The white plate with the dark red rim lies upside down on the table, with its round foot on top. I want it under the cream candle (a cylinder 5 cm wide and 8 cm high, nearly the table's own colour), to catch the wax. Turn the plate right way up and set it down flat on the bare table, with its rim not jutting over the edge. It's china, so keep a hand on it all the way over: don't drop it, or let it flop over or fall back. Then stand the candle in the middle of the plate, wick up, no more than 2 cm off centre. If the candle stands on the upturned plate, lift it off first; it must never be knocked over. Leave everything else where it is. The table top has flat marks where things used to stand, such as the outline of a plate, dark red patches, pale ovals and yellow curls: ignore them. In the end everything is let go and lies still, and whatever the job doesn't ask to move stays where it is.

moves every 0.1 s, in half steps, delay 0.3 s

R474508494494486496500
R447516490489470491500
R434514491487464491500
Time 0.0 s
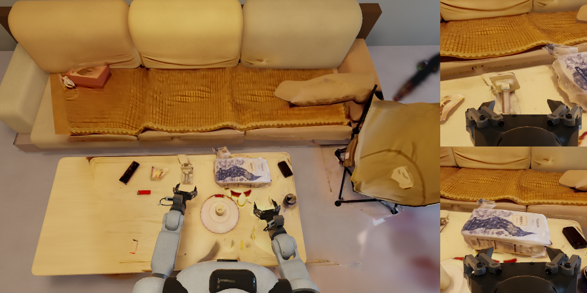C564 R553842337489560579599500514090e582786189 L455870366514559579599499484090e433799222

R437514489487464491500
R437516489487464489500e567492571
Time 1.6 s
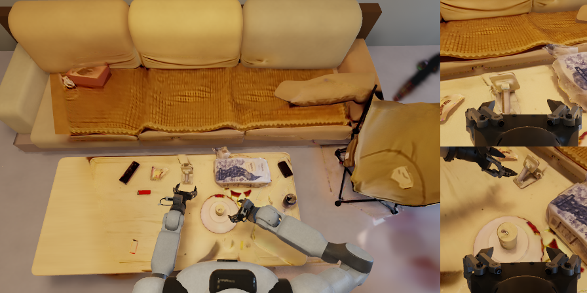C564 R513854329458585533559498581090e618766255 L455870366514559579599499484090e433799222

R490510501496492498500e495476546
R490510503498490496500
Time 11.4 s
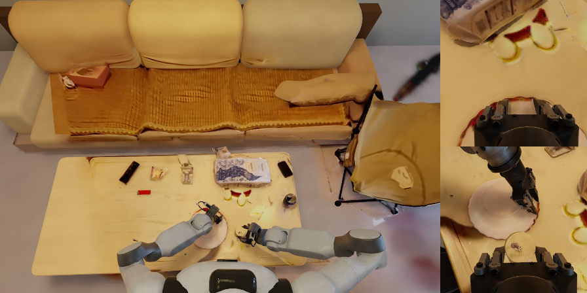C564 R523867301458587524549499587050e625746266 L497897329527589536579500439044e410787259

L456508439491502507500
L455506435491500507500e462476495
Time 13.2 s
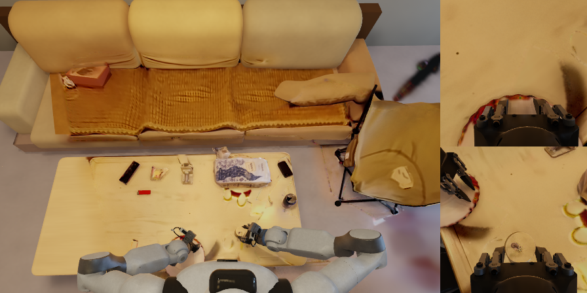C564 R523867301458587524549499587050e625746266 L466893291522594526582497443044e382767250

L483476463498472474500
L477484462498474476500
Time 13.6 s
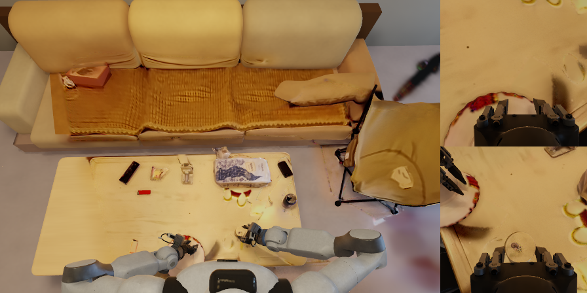C564 R523867301458587524549499587050e625746266 L464884287534589531590480460044e374758243

L471496458500472476500
L469498456498472476500
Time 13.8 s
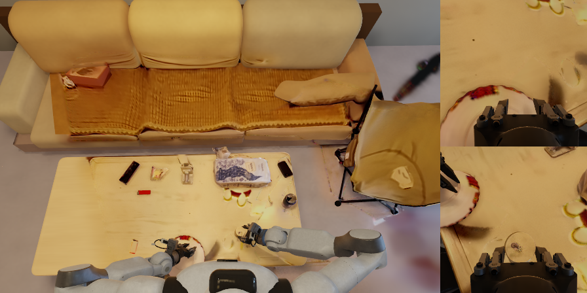C564 R523867301458587524549499587050e625746266 L463883283539586534591472469044e372755239

L469498458498474476500
L469498460500474476500
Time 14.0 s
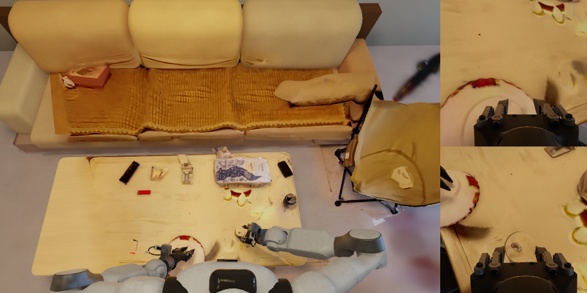C564 R523867301458587524549499587050e625746266 L460881280543582538590463478044e370752236

L467498460500474476500
L469498458498474478500
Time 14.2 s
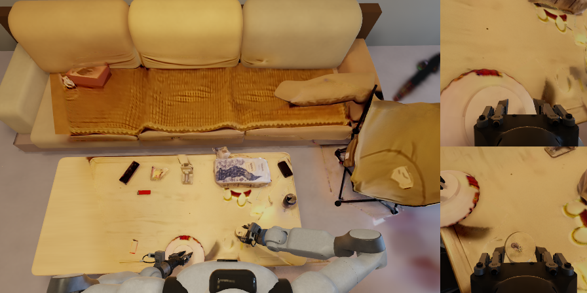C564 R523867301458587524549499587050e625746266 L458880275547578542588454488044e369751233

L467500460498474478511
L471498460500472476511e507506452
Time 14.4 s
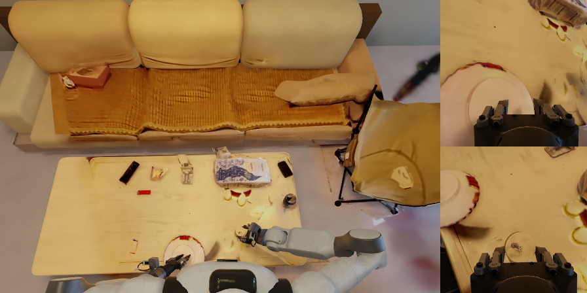C564 R523867301458587524549499587050e625746266 L455879271550572548582443498044e369750230

L469500458500472476515e510510447
L469498458498472476510
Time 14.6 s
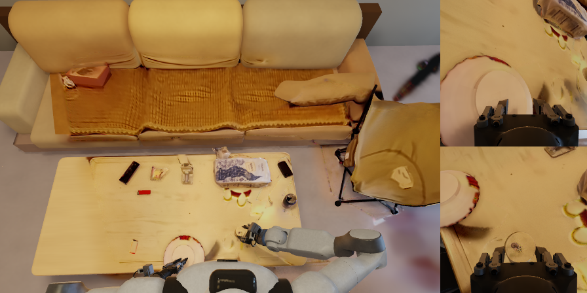C564 R523867301458587524549499587050e625746266 L452879268551569552579438504045e369750228

L469498460498474478513
L471498460500474476509
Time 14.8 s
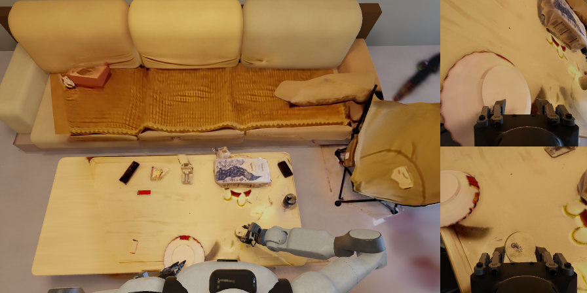C564 R523867301458587524549499587050e625746266 L450878264552564557572431512055e370750223

L471504458500472476512e524522440
L469510458500472478508e529524434
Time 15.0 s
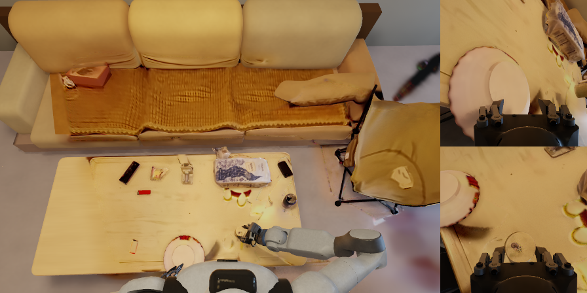C564 R523867301458587524549499587050e625746266 L447877260552560561563425520062e371752219

L469516462500472476512
L470524464498472476509
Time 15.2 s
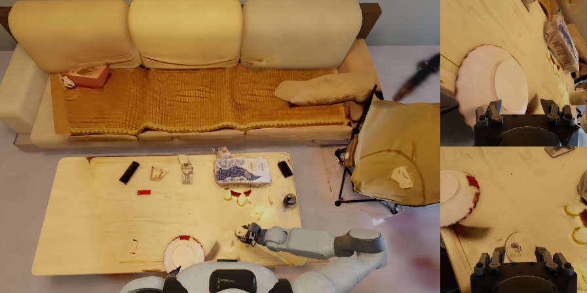C564 R523867301458587524549499587050e625746266 L444877255551554568551418527071e373754213

L476534470497474480510
L481534479499478482506
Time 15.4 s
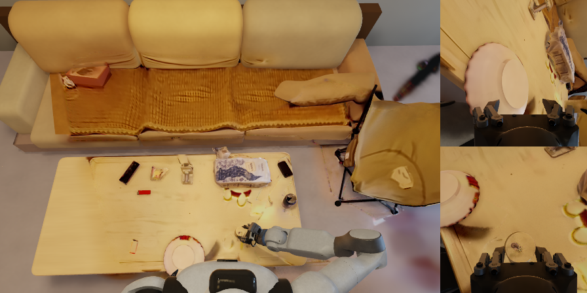C564 R523867301458587524549499587050e625746266 L442877253549550571543415530076e376756208

L485528487501484486500
L487524491500490494500
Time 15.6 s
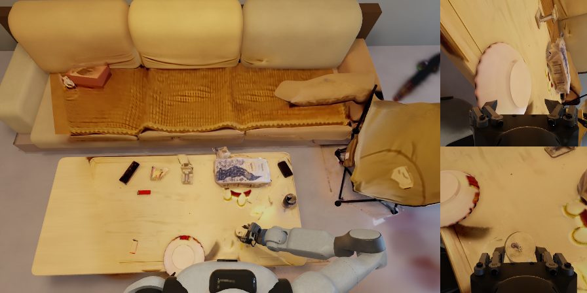C564 R523867301458587524549499587050e625746266 L439880249546547576532412535083e380760203

L490520499500494498500
L496516504
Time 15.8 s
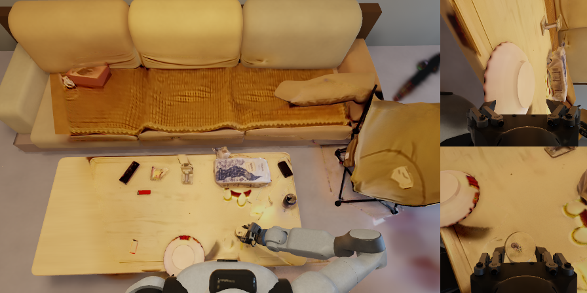C564 R523867301458587524549499587050e625746266 L438882247544544579523410537087e384764200

L496514504502498498500
L496514502502496496500
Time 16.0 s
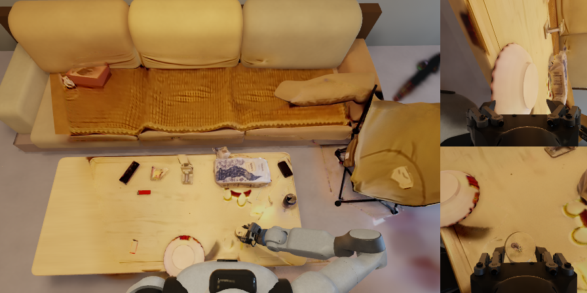C564 R523867301458587524549499587050e625746266 L437885246542543580521410538088e387767199

L496516500
L498512502
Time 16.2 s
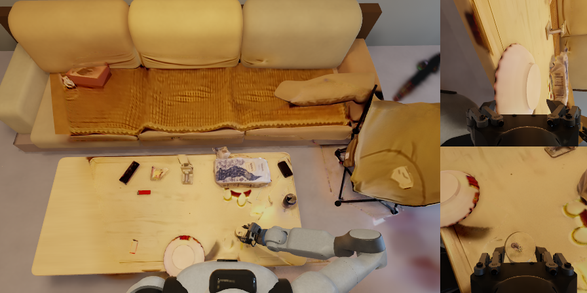C564 R523867301458587524549499587050e625746266 L437886246542543580520410538088e389768199

L498506504
L500500504e507500490
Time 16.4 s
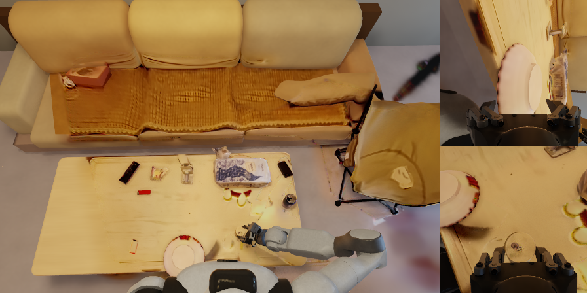C564 R523867301458587524549499587050e625746266 L437888245541542581518409538088e390770198

L500500504
L498500504
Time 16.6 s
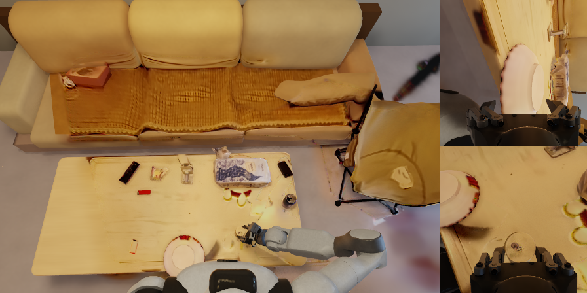C564 R523867301458587524549499587050e625746266 L437889245541542581518409538088e391771198

hold
hold
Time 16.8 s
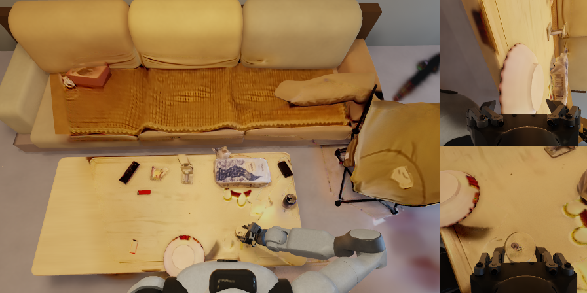C564 R523867301458587524549499587050e625746266 L437889245541542581518409538088e392771198

hold
hold
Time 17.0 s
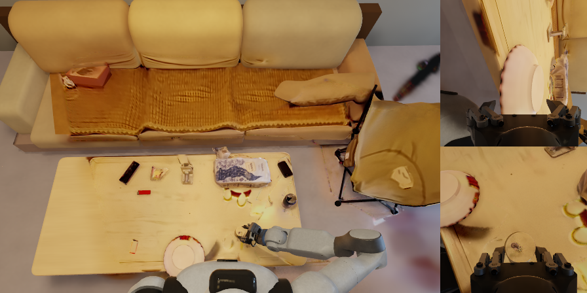C564 R523867301458587524549499587050e625746266 L436889246541542581518409538088e392771197

hold
hold
hold
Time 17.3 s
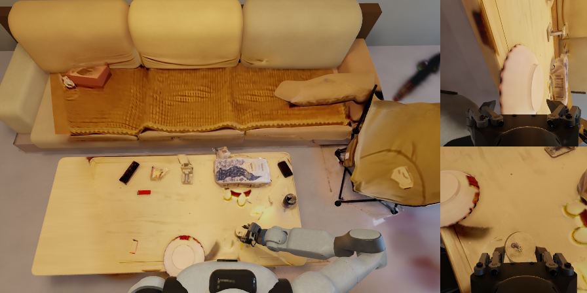C564 R523867301458587524549499587050e625746266 L437889246541542581518409538088e392771197

hold
L507510513
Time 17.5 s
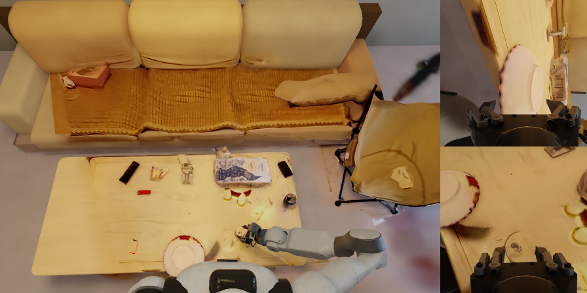C564 R523867301458587524549499587050e625746266 L436889246541542581518409538088e392771197

L514518525
L517522537
L515522537
L517518539
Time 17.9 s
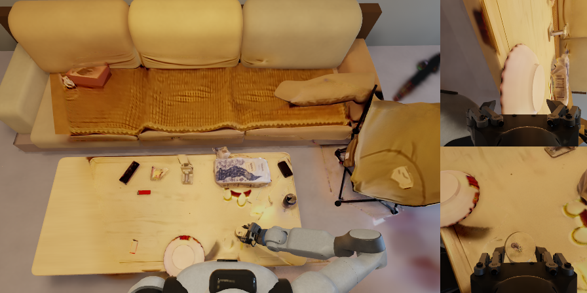C564 R523867301458587524549499587050e625746266 L438890247541542581518409538088e393772197

L519516539
L516502531
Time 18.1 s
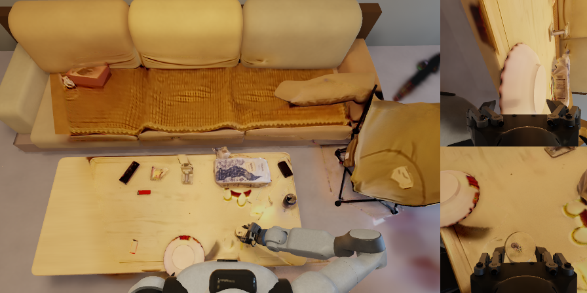C564 R523867301458587524549499587050e625746266 L439892251541542581518409538088e394774199

L513492519
L504474506502500498500
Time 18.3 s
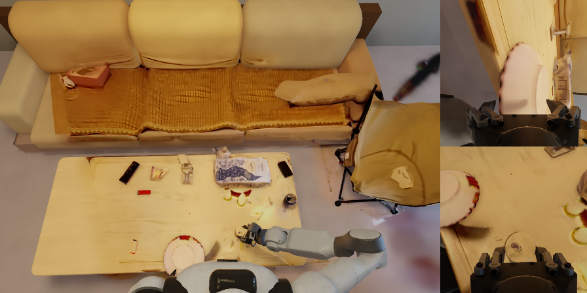C564 R523867301458587524549499587050e625746266 L441894254541542581518409538088e395776200

L500460500504500496500
L500448500506500496484
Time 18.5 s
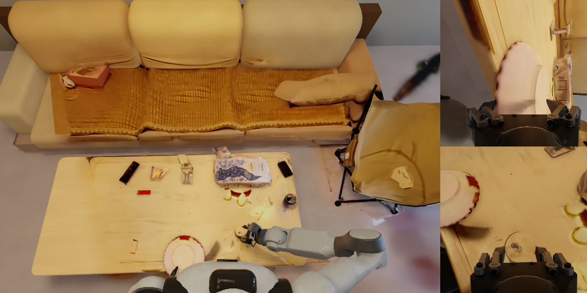C564 R523867301458587524549499587050e625746266 L442894257541542581518409538088e395776201

L500440504508500497484e477468480
L505434510510500495474e479468480
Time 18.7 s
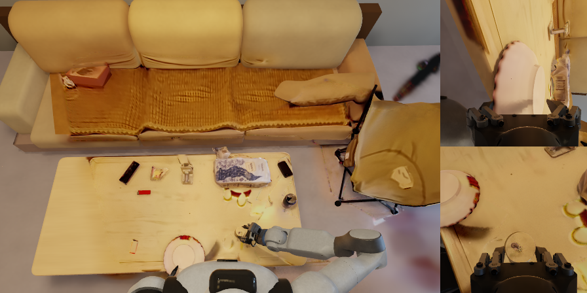C564 R523867301458587524549499587050e625746266 L443892257541541581517409538088e393774201

L505434516510498495483
L508430525512500495475
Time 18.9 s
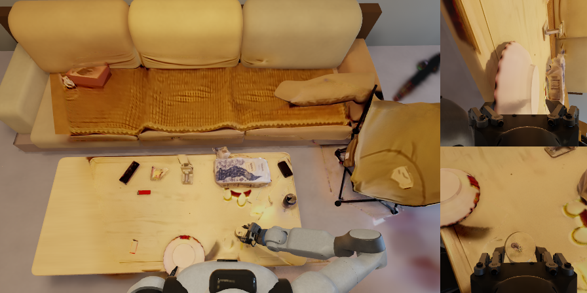C564 R523867301458587524549499587050e625746266 L443887257542539582516408536080e391771200

L512428529513500493483
L517428537513500493475
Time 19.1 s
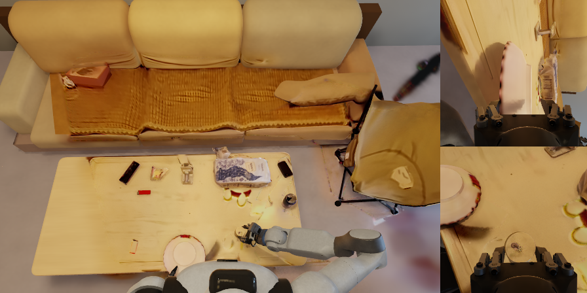C564 R523867301458587524549499587050e625746266 L443881258542536583515407533065e389768198

L519432539512500495483
L521442546508500497476
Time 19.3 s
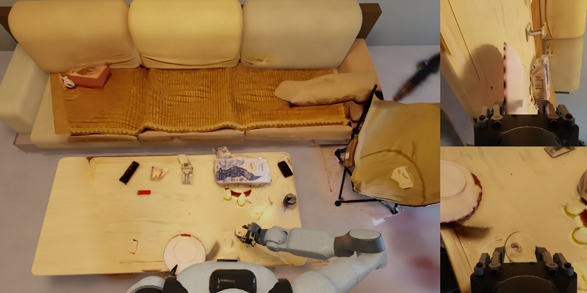C564 R523867301458587524549499587050e625746266 L444874260543532584513405530051e386765198

L523450546502500498484
L525452550502500498481
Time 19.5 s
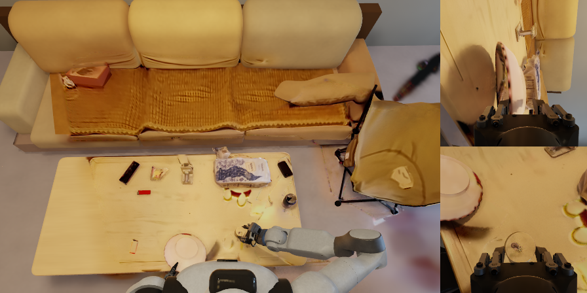C564 R523867301458587524549499587050e625746266 L446868263543528586511404526037e384763198

L525452550502500498488e486480503
L521460546502498498487e490486501
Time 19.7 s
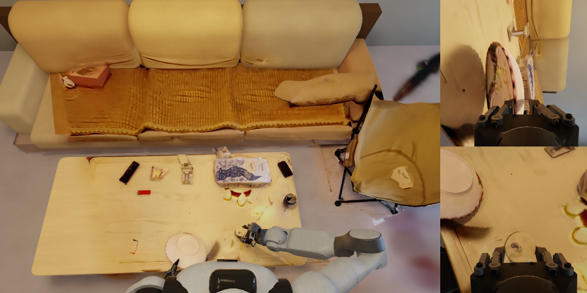C564 R523867301458587524549499587050e625746266 L448863267544527586511404524023e382761199

L515470539500498500489
L514480529500500500491
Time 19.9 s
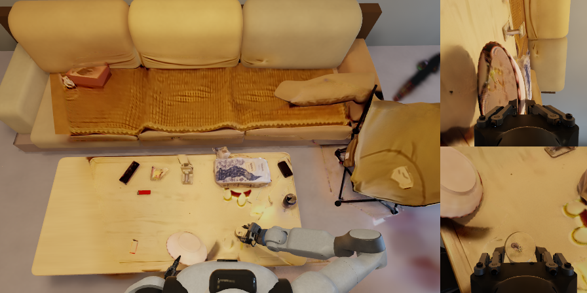C564 R523867301458587524549499587050e625746266 L450858272544526586510403524013e380759201

L514478529502500498491
L509468521504500498491
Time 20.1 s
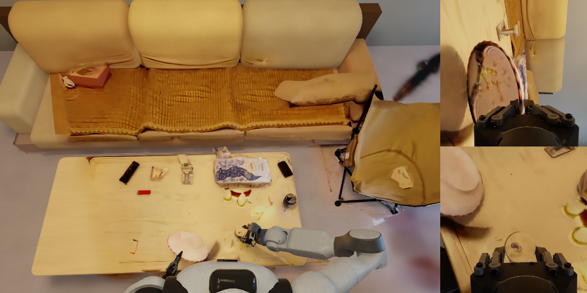C564 R523867301458587524549499587050e625746266 L452855276543526586510403524010e379757201

L503458514
L501456508
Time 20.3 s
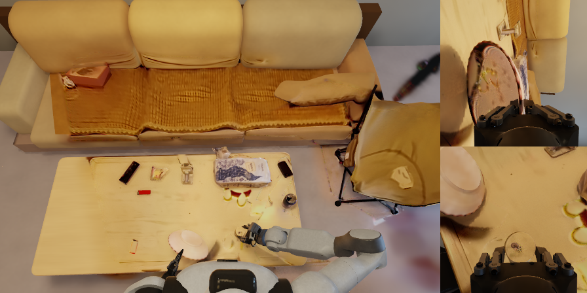C564 R523867301458587524549499587050e625746266 L453854278543527586510404525010e378757202

L504456504
L504470504
